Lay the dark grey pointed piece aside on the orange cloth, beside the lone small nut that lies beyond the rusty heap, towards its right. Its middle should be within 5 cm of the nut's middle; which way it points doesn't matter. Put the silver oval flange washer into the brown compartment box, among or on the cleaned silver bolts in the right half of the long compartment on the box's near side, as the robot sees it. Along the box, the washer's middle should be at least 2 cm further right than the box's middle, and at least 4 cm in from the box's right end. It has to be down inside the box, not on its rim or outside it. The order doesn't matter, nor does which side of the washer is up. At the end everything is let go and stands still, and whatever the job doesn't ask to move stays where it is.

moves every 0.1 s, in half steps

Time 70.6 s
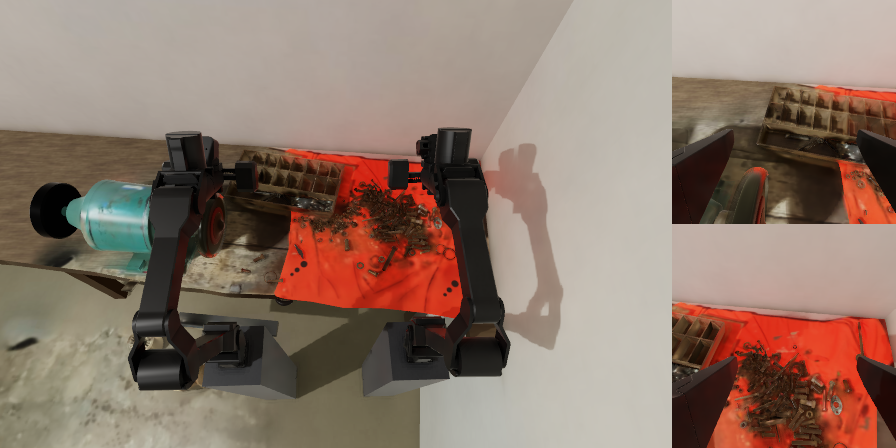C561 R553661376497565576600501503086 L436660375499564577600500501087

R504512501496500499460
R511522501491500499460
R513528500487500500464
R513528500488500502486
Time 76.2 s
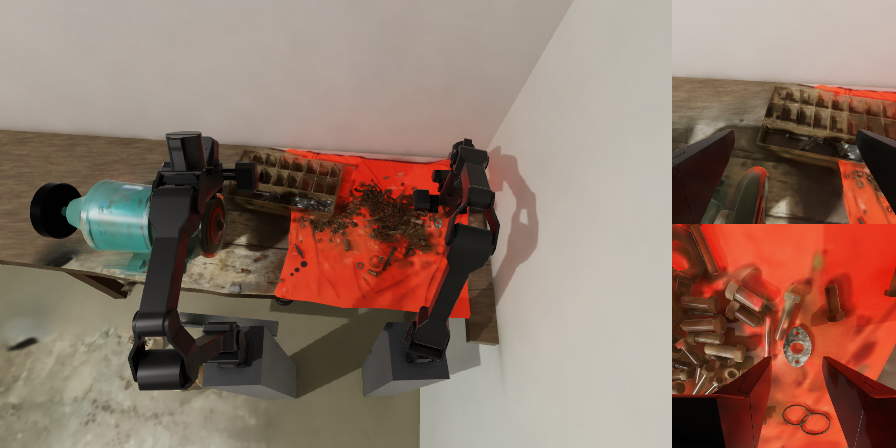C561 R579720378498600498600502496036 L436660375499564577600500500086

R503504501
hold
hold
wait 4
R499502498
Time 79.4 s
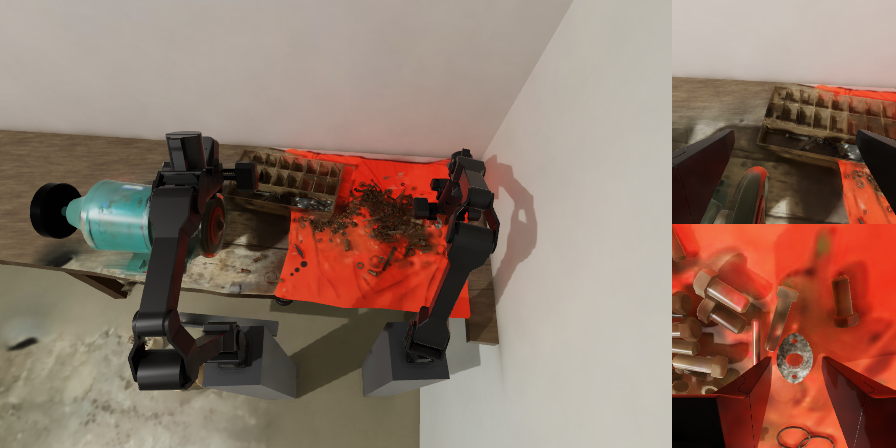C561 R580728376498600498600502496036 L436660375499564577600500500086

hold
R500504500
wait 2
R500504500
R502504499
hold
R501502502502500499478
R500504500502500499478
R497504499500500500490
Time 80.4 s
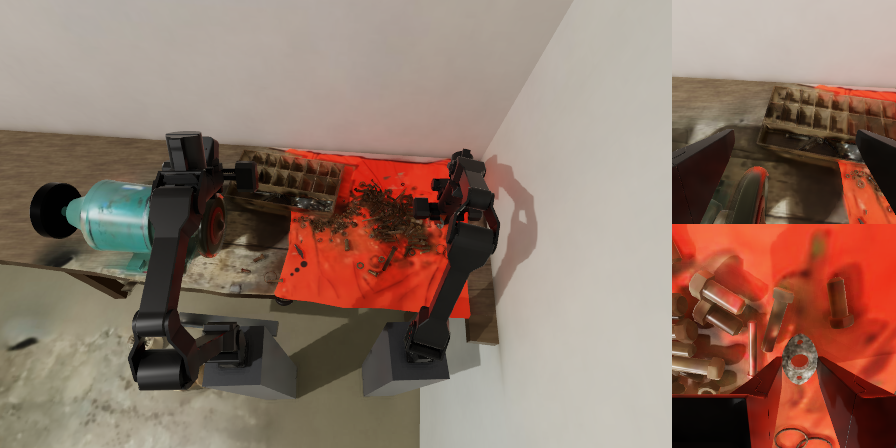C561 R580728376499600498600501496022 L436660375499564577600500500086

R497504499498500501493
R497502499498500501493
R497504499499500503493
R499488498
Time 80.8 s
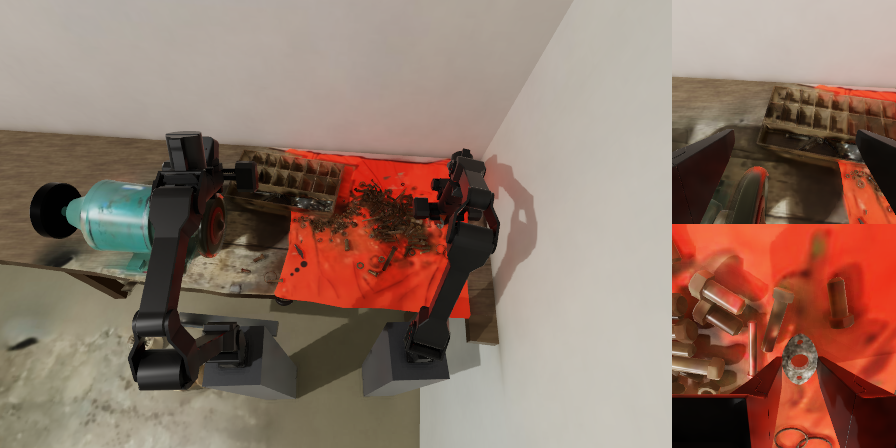C561 R580727376498600498600502496022 L436660375499564577600500500086

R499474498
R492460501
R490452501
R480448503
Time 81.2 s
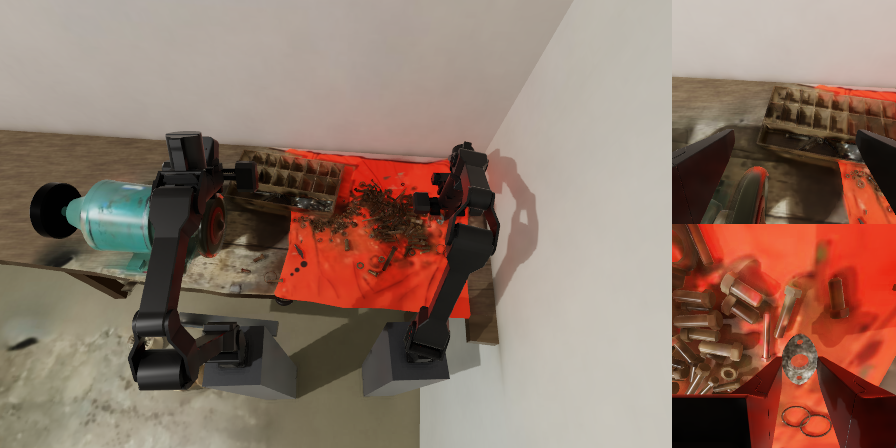C561 R579721376497600497600503496022 L436660375499564577600500500086

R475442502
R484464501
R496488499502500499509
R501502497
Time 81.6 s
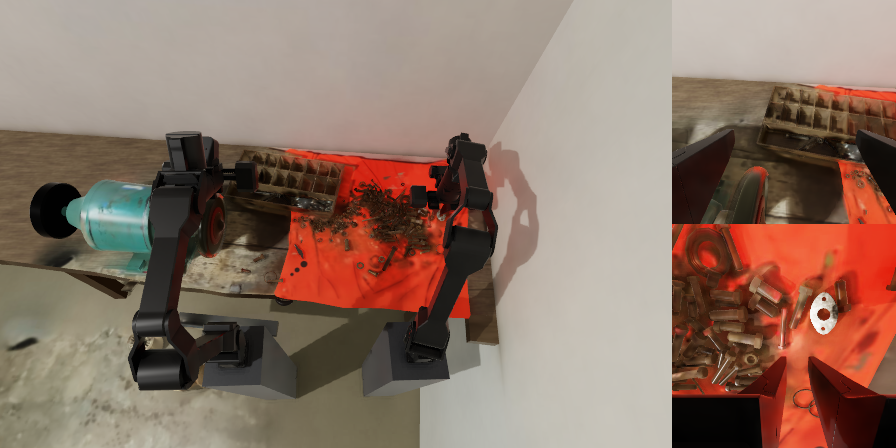C561 R575714377497600498600502496015 L436660375499564577600500500086

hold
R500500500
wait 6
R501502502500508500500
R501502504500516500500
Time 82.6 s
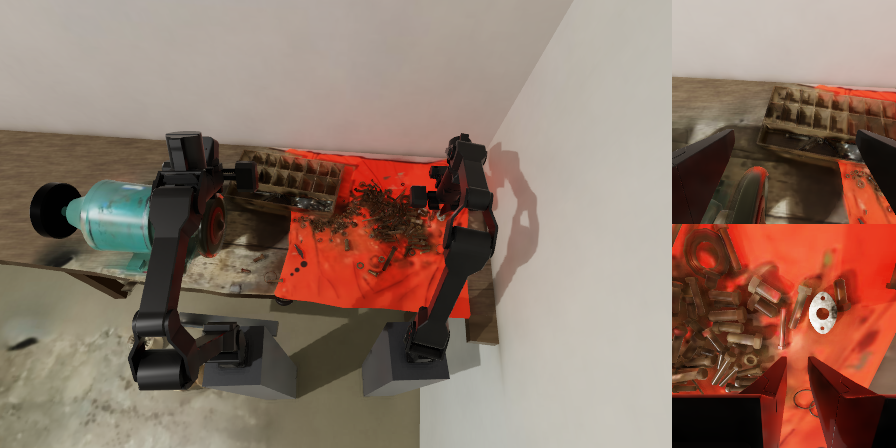C561 R575715377498600498600502493015 L436660375499564577600500500086

R503504503500526500500
R506504506500534500500
R506506506498540501500
R509506508500546500500
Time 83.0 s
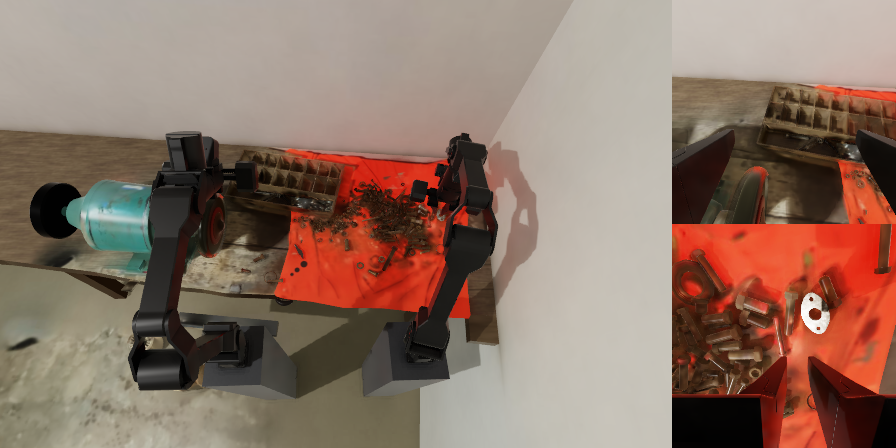C561 R576715378498600498595502469015 L436660375499564577600500500086

R510508505500550500500
R509508508500552500500
R510508509500556500500
R510508509500558500500
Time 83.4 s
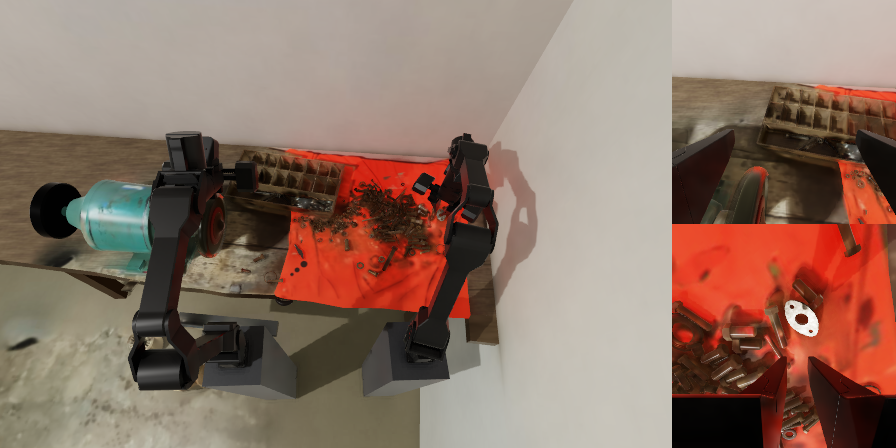C561 R578717379498600499578501437015 L436660375499564577600500500086

R511508509500560500500
R511508509500558500500
R509508508500558500500
R510508509500556500500
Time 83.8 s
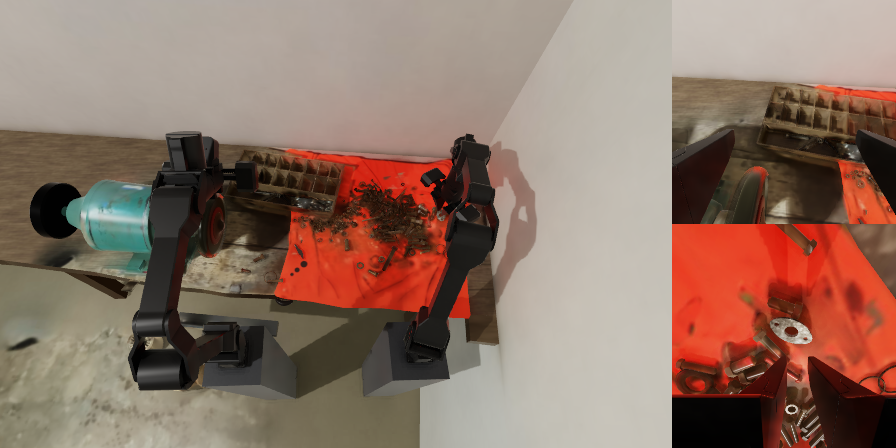C561 R579719380499600499546499411015 L436660375499564577600500500086

R510508509500552500500
R509506508498548501500
R508506506500544500500
R508506504500536500500
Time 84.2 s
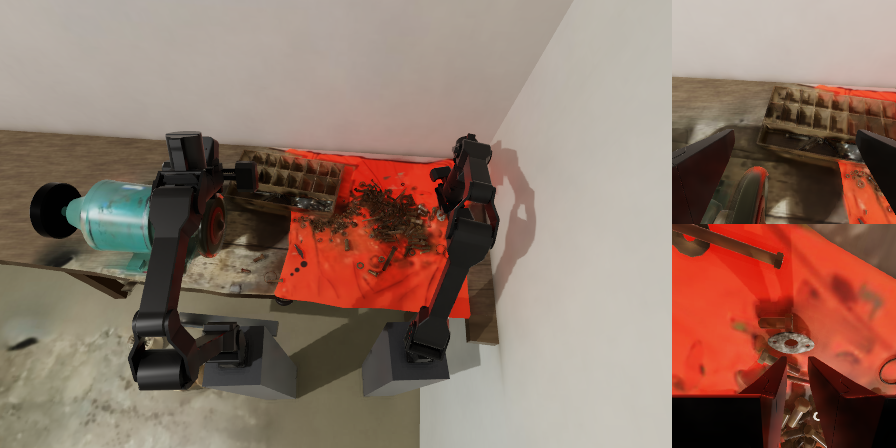C561 R581720381500600498519498402015 L436660375499564577600500500086

R505506503500530500500
R505504503500522500500
R503502503500512500500
hold
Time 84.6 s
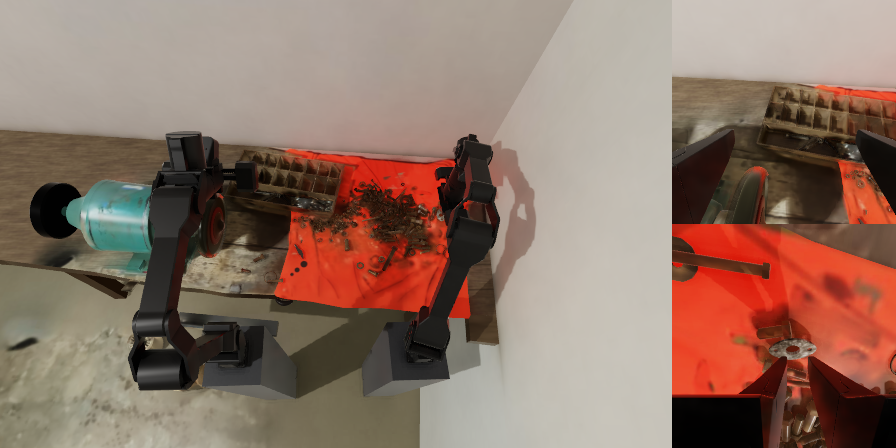C561 R581721382500600498503498400015 L436660375499564577600500500086

hold
hold
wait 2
R498504501502500499534
R501508502504500501534
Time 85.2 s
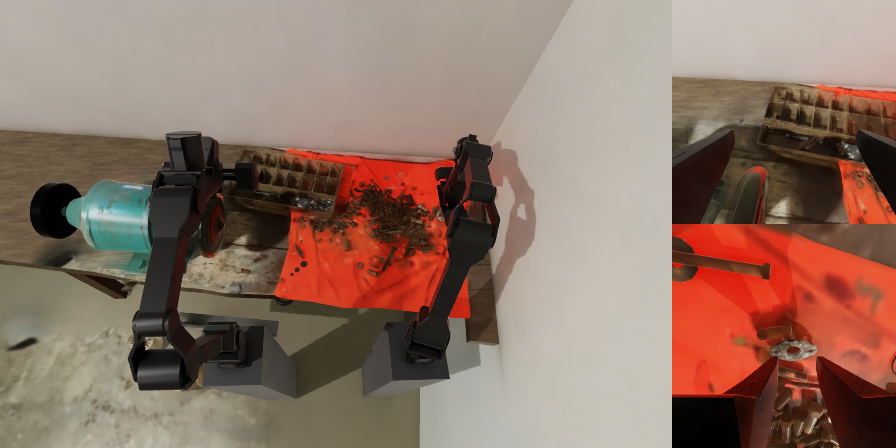C561 R581721382500600499503499400027 L436660375499564577600500500086

R499510503504500501521
R498508501504498501500
R498508501506498500500
R498510501
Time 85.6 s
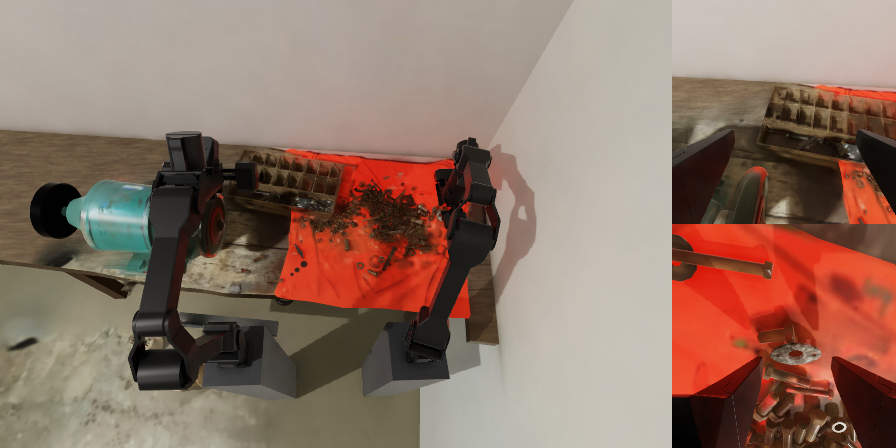C561 R581723382500600502503502400049 L436660375499564577600500500086

R498508501
R500508500
R500510500
R498508501
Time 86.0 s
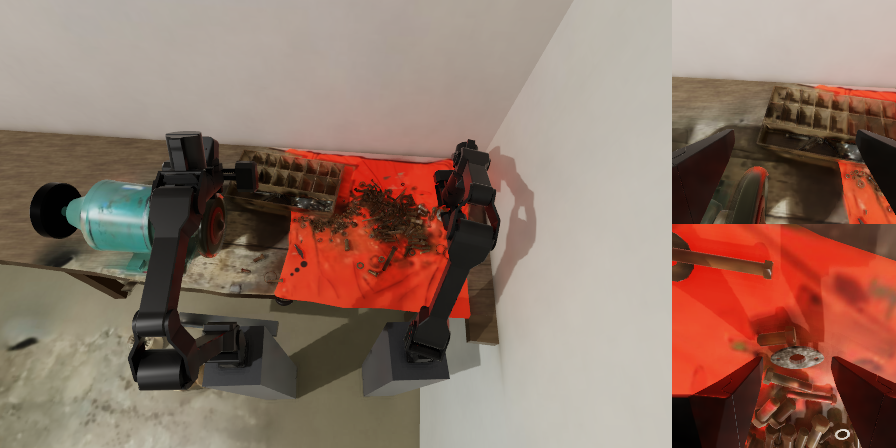C561 R581725382500600503503503400049 L436660375499564577600500500086

R498510501
R500510500
R500510500
R499510498
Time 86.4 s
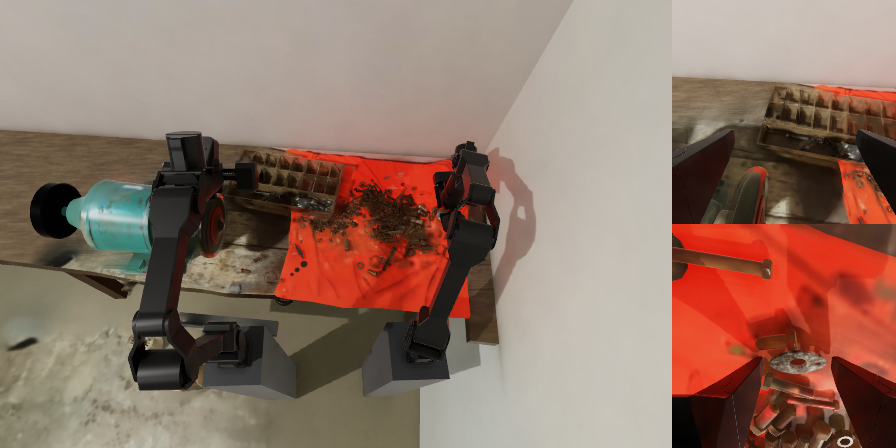C561 R581727382500600503503503400049 L436660375499564577600500500086

R499510498
R500510500
R500510500
R500510500
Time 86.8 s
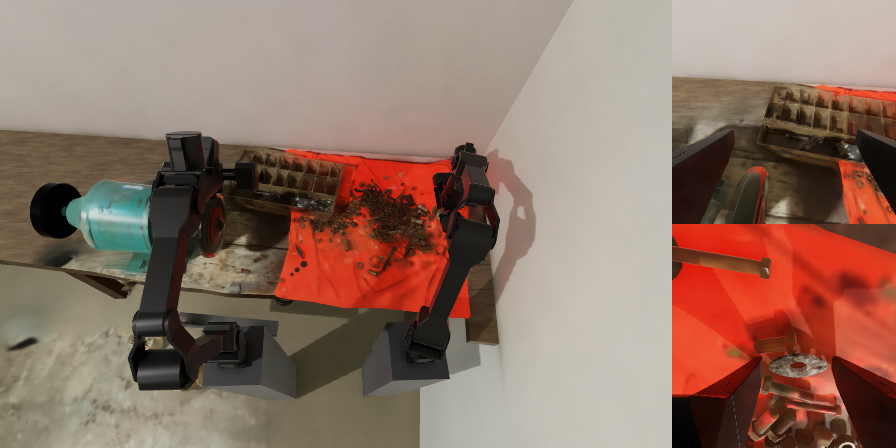C561 R581727382500600503503503400049 L436660375499564577600500500086

R500500500
R500500500
R501500502
R499498498
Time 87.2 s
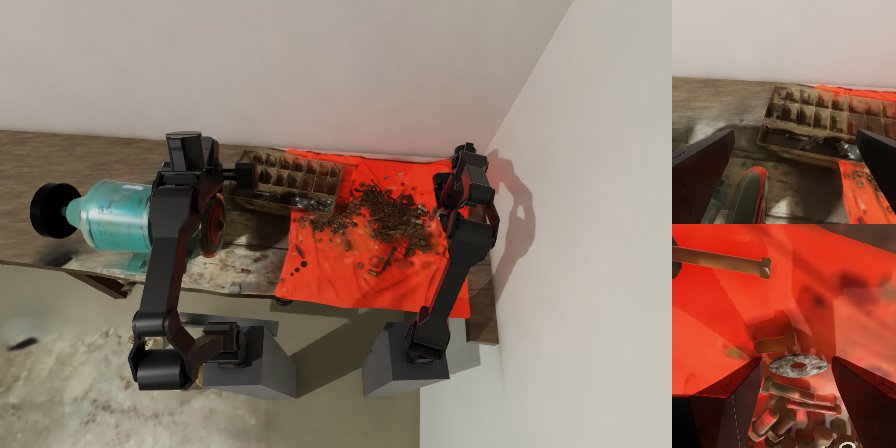C561 R581727382500600503503503400049 L436660375499564577600500500086

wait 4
R501500502502500499485
R498500501502500499485
R500500500500500500495
hold
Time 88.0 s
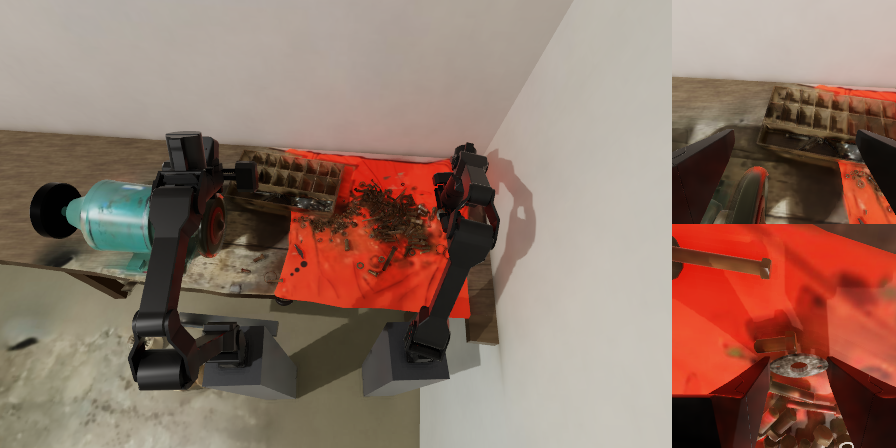C561 R581727382500600504503504400038 L436660375499564577600500500086

hold
R500502500502500499506
hold
hold
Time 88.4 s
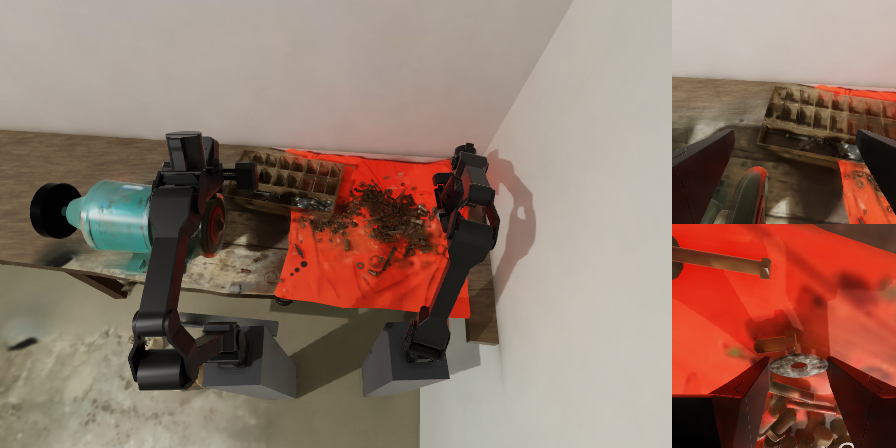C561 R581727382501600504503504400038 L436660375499564577600500500086

hold
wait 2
R499494503
R498488501
R498478501
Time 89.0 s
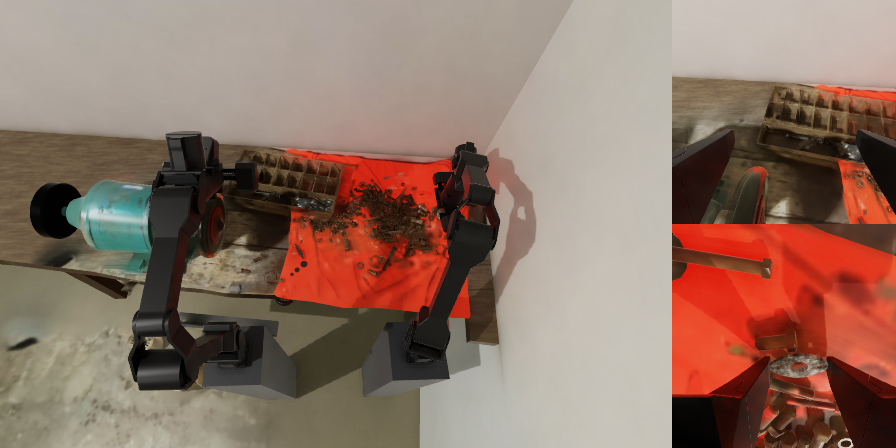C561 R581726382501600504503504400038 L436660375499564577600500500086

R498474501
R498482501
R500492500
hold
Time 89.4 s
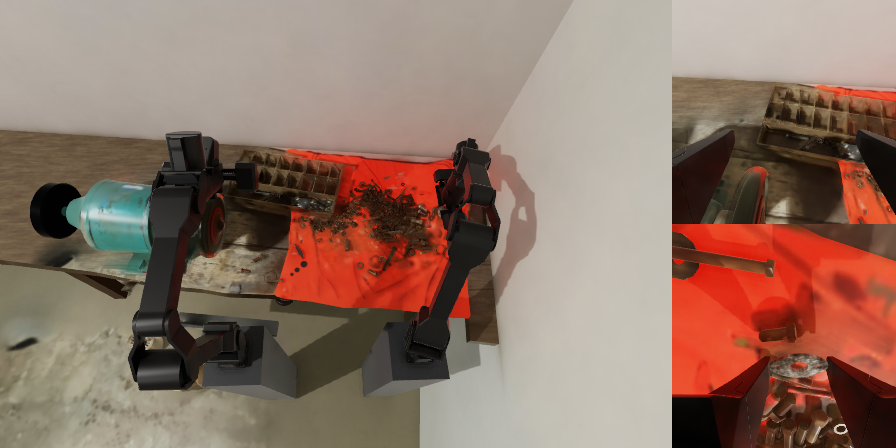C561 R581723382501600504503504400038 L436660375499564577600500500086

hold
R496490501
R494482502
R490470501
R487466500
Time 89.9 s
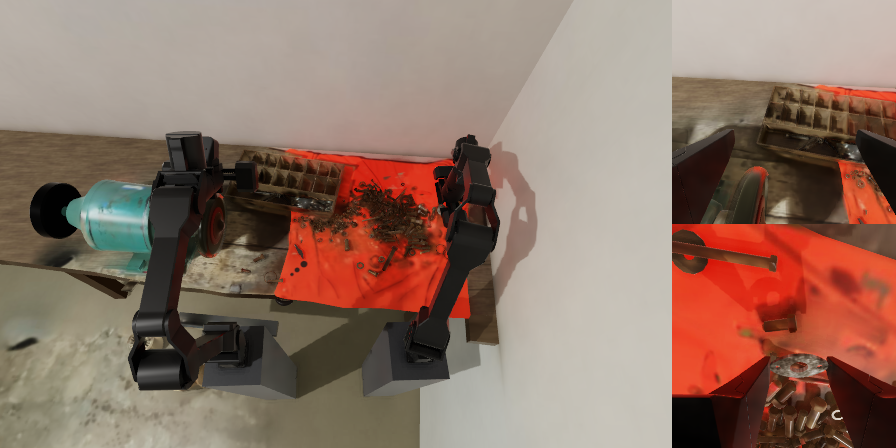C561 R580720383500600504504504400038 L436660375499564577600500500086

R482462502
R478458503
R485474501
R496490501
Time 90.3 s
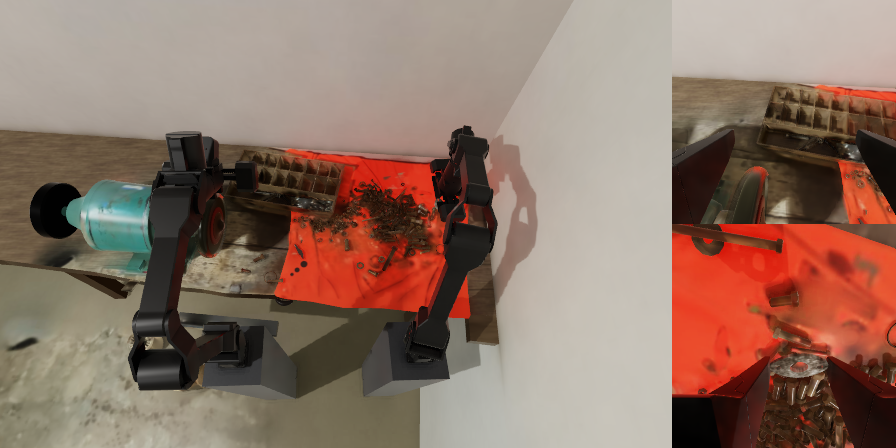C561 R576713383500600504504504400038 L436660375499564577600500500086

hold
hold
R489498506500496500500
R459498522502480499500
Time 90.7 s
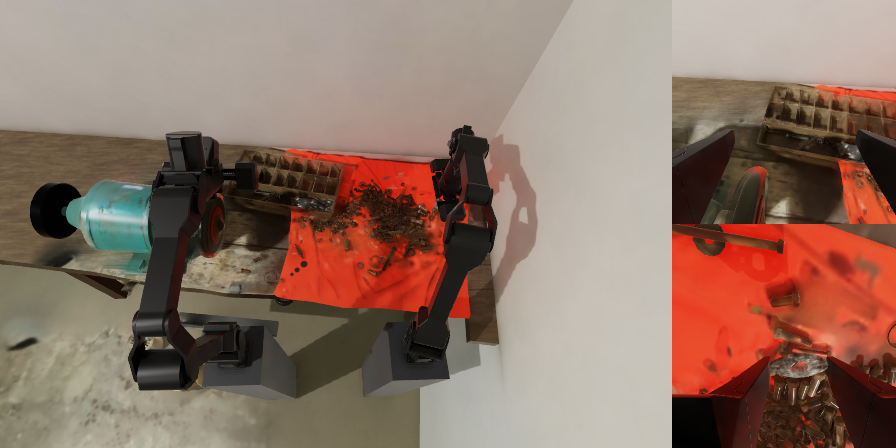C561 R576713383500600504504504400038 L436660375499564577600500500086

R419496542504460499500
R376496557503442497500
R338492559505430496500
R309494548508420497500
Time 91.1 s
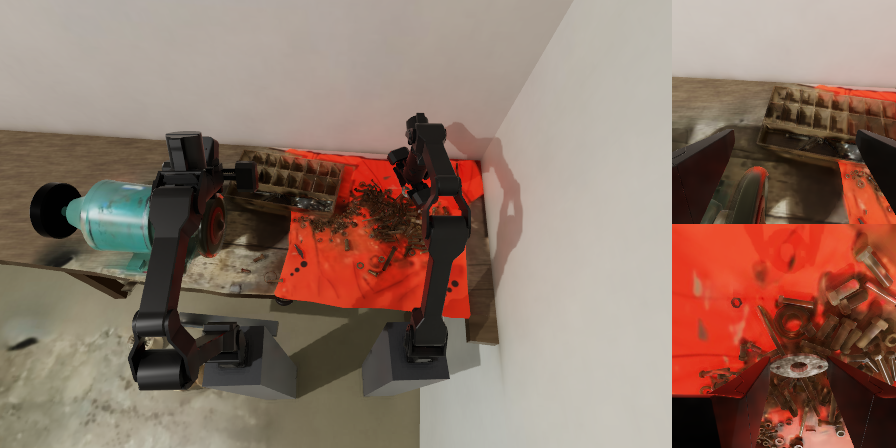C561 R554712393500600507539506408038 L436660375499564577600500500086

R289494531509414497500
R279496509509414497500
R282496487509418497500
R301498468508424497500
